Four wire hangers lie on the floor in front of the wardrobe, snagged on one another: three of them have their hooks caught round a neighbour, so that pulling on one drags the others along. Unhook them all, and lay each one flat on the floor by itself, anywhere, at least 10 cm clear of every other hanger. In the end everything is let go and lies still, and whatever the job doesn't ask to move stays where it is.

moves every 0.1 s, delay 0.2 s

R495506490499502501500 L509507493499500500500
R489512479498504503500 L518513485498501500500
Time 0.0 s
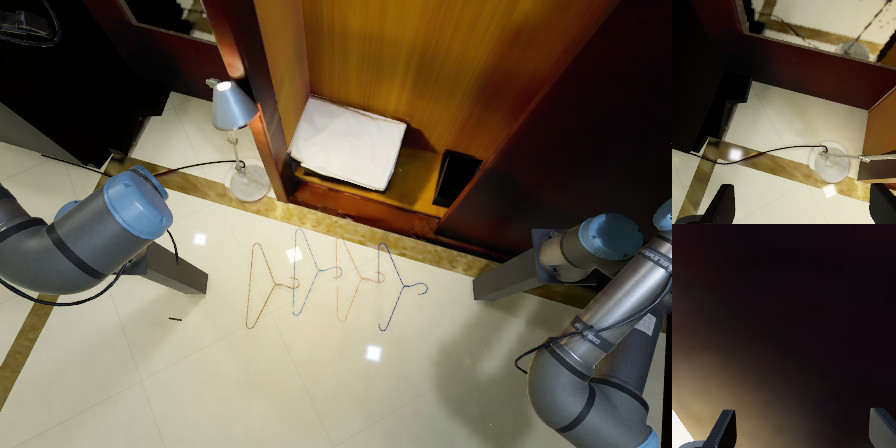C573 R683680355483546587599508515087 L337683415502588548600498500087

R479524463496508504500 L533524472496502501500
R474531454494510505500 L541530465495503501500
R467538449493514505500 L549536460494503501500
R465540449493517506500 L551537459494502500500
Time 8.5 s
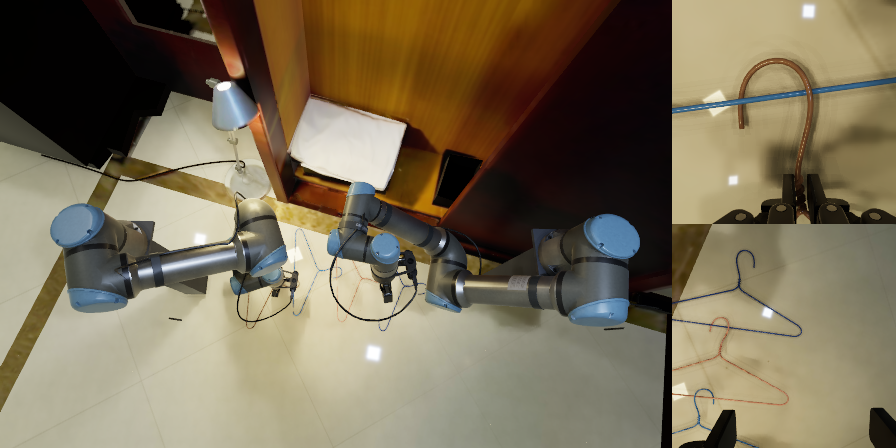C573 R546831301512598484514482403087 L443947319496600500488500401008

hold
L501496500501500495500
L503492500502500489496
L505489500503500485496
L506489501503500484496
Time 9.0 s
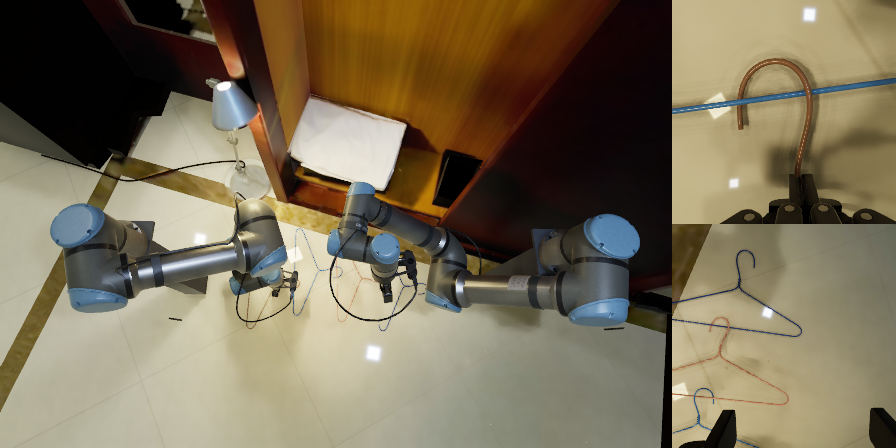C573 R546831301512598484514482403087 L443946319500600501488501401004

L512491501502500490496
L517493501501500495496
L522495501
L524495502
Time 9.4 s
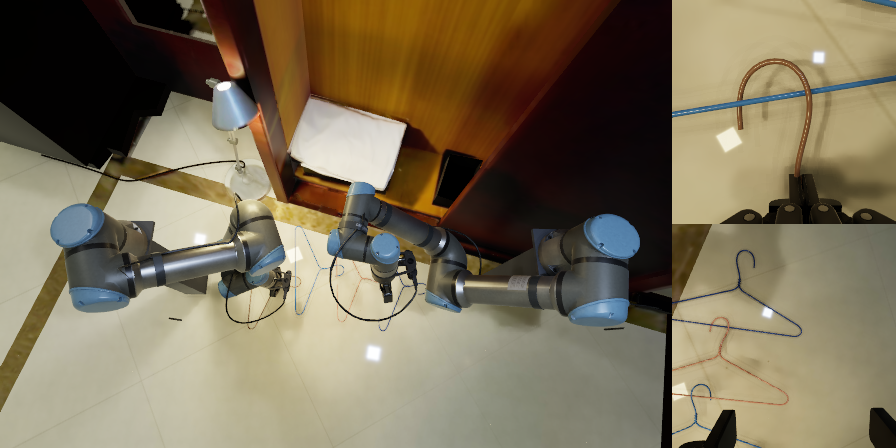C573 R546831301512598484514482403087 L446942319516599503489505401004

L518489502
L512483501
L505474501
L503469501
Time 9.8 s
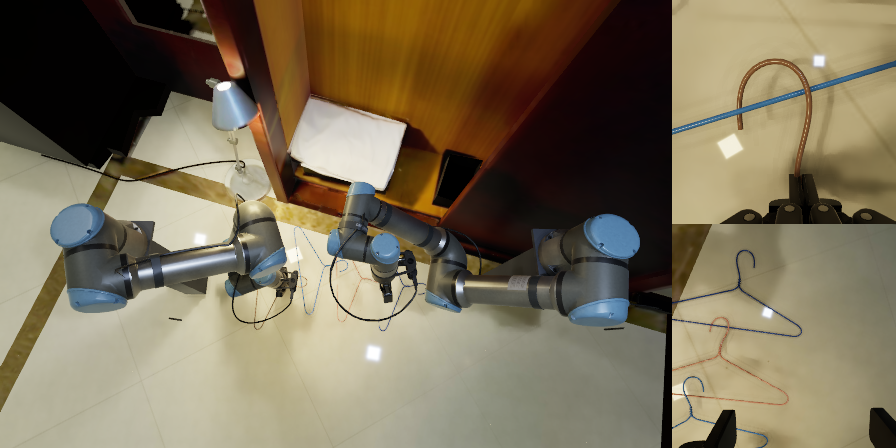C573 R546831301512598484514482403087 L453940319517599504489505401004

L502464501
L503464502
L503476502
L503489502
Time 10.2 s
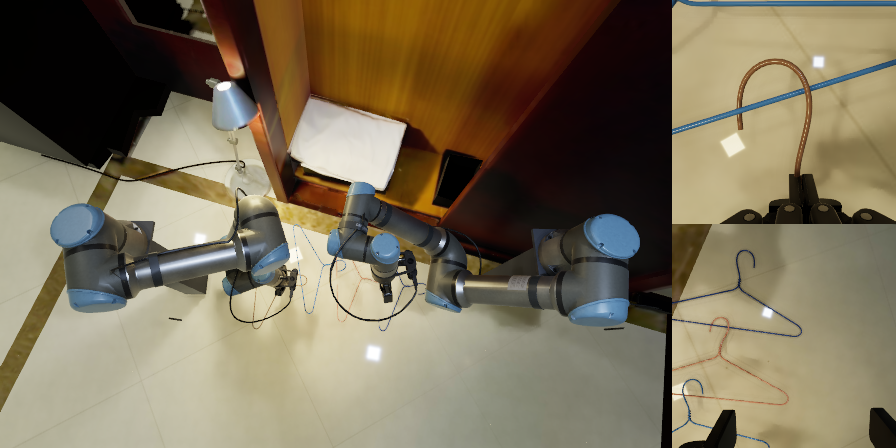C573 R546831301512598484514482403087 L453929319517599504489505401003

L502499501
L502499501
L502499501
hold
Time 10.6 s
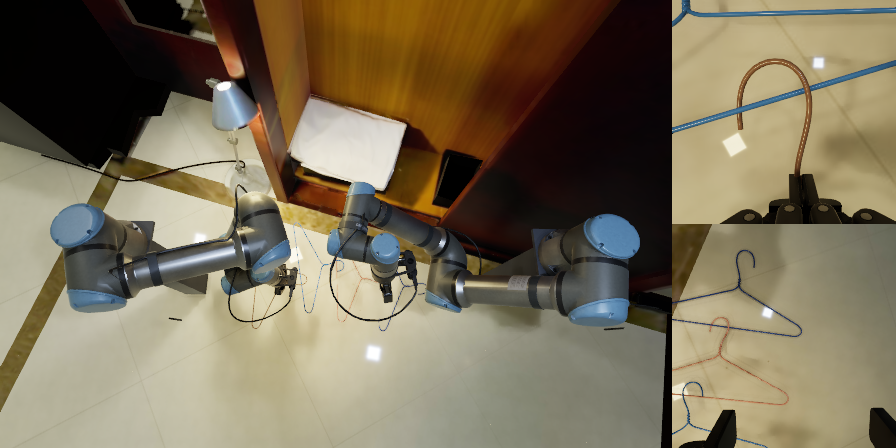C573 R546831301512598484514482403087 L453925319517598504489506401003

L493504500500500498496
L485510500
L478518499499500497496
L480522498499500497496
L484526498500500497496
L487527498500500497496
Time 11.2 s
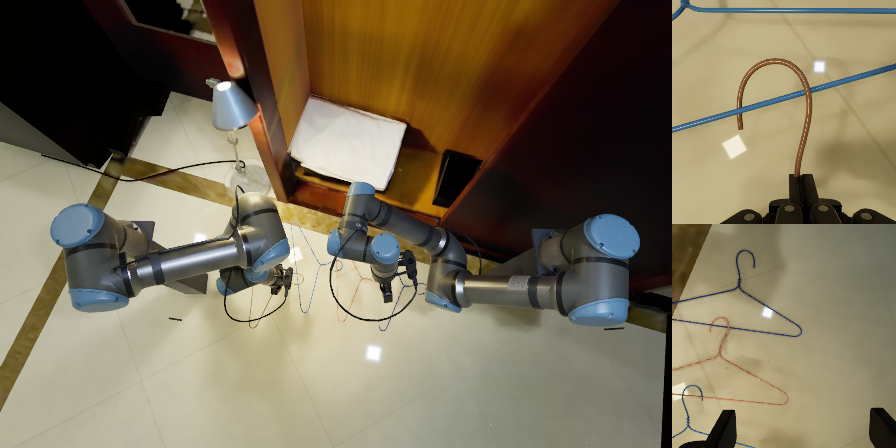C573 R546831301512598484514482403087 L449929319520598503489506401003

L492524500500501498496
L495521500500503498496
L505512503500507499496
L512506504500510500496
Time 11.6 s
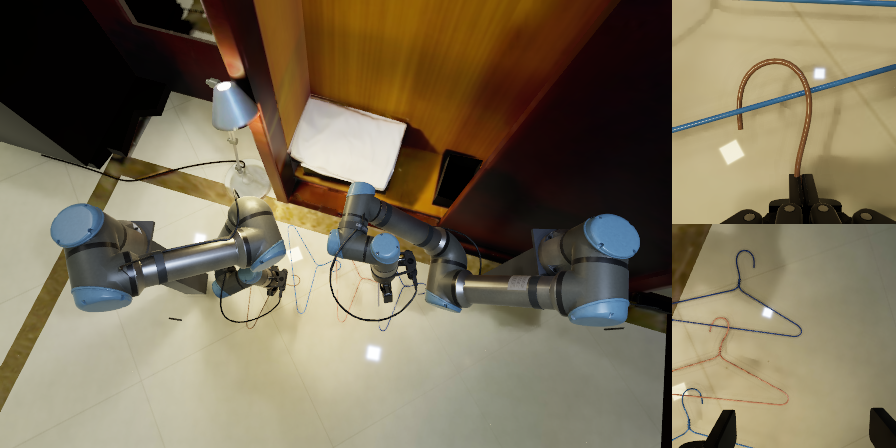C573 R546831301512598484514482403087 L445938319524597503489506401003

L518500506499512501496
L521499507500512500496
L517495506500510500496
L514491505500509500496
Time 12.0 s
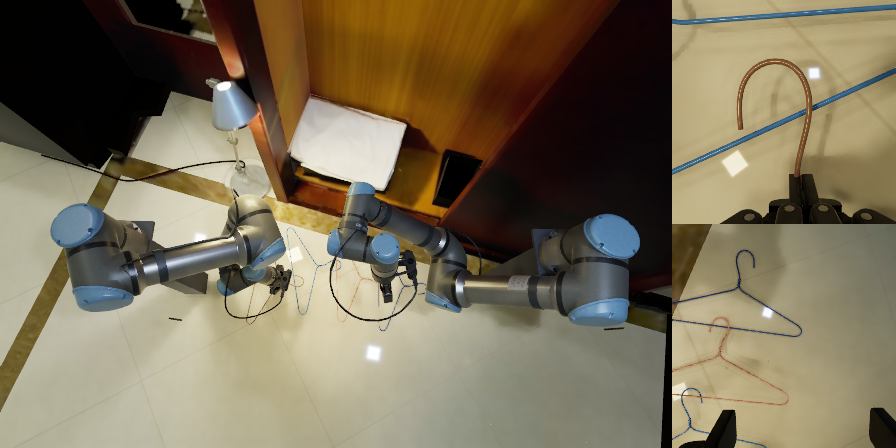C573 R546831301512598484514482403087 L450940321524597500476506403003

L508482503500505500496
L503476501
L500482500
L500492500
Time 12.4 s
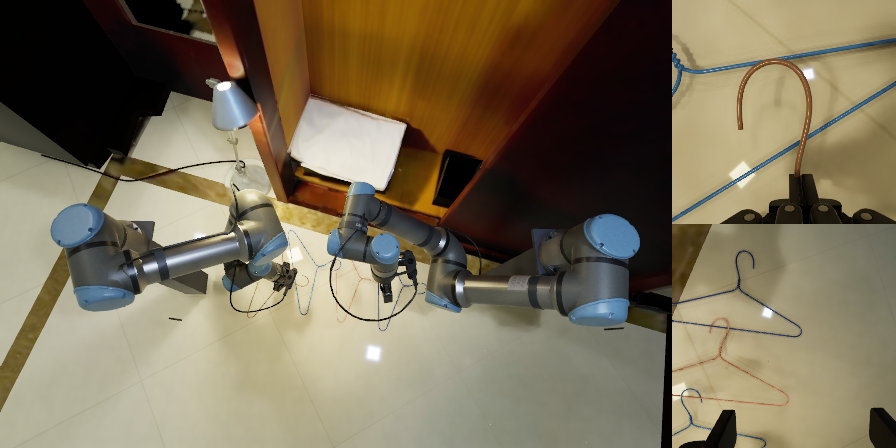C573 R546831301512598484514482403087 L454935323524597498467506406003

hold
hold
L494499488500498500496
L489498478501496500497
L479497461503493500497
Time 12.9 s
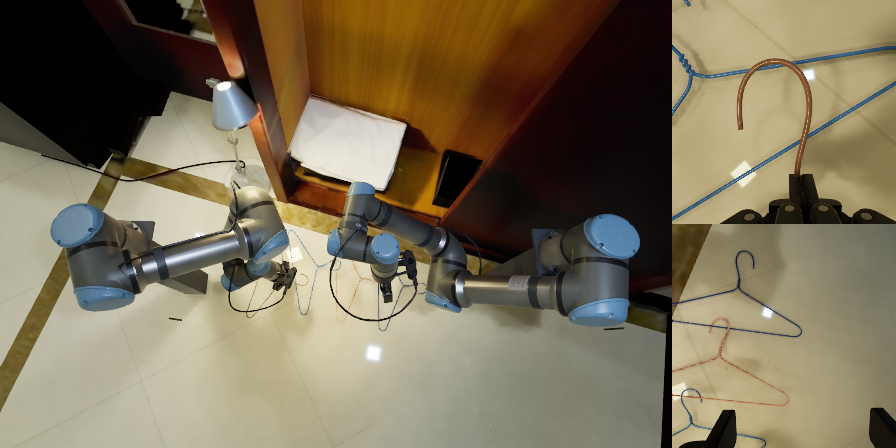C573 R546831301512598484514482403087 L454932322525597498467506406003

L473497452504492501496
L471497447504492501497
L472498449504492501496
L473500450504493500497
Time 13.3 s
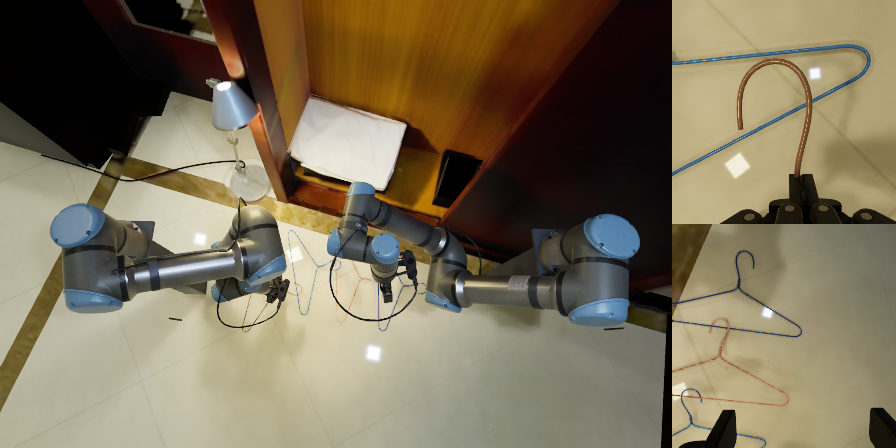C573 R546831301512598484514482403087 L447930309525597504476510404003

L472501450503493500497
L472502451503494500497
L472503451503495501497
L472504447503495500497
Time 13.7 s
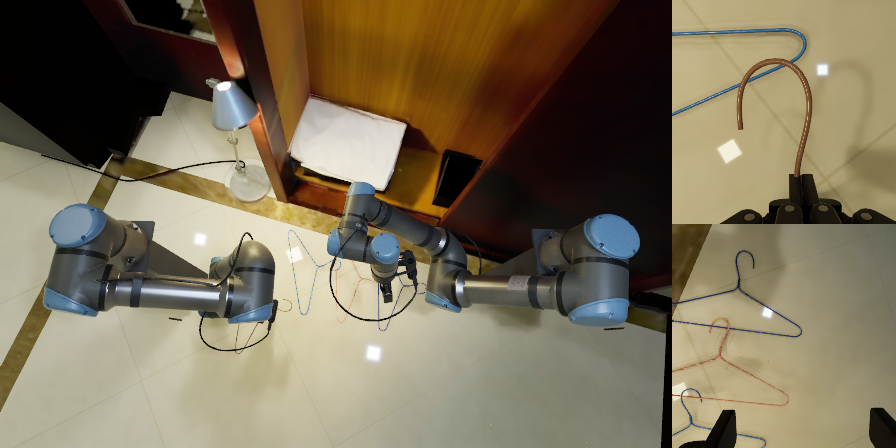C573 R546831301512598484514482403087 L439930293524596510483514402003

L473504444502495500497
L475505449502495500497
L480504458502496500497
L487514472501497500497
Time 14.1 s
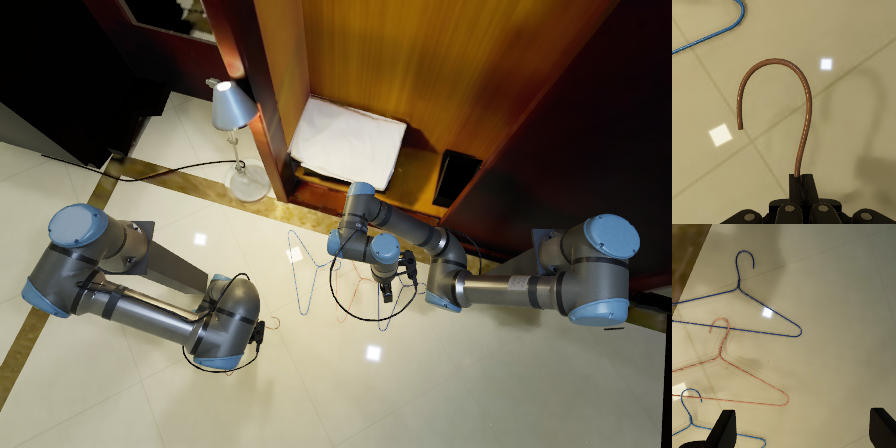C573 R546831301512598484514482403087 L425932272523596515491518402003

L491522480
L496530491
L496530497
L498525501
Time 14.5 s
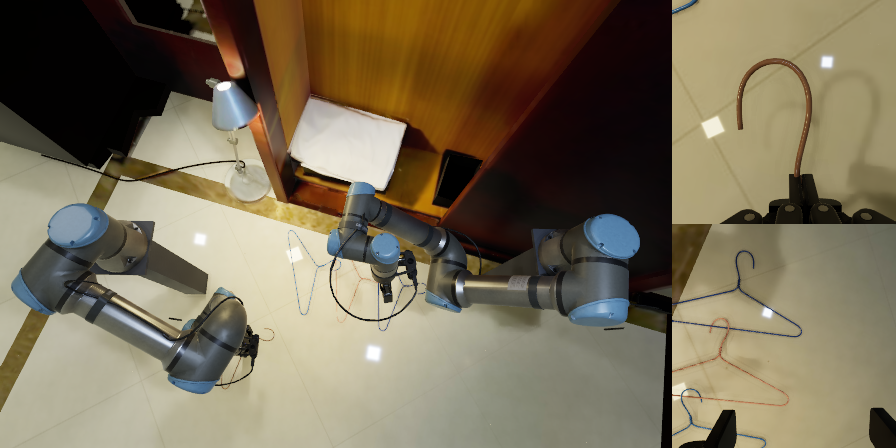C573 R546831301512598484514482403087 L421937261522596517494519402003

L498520502
L498511501
L498505501
L498501501
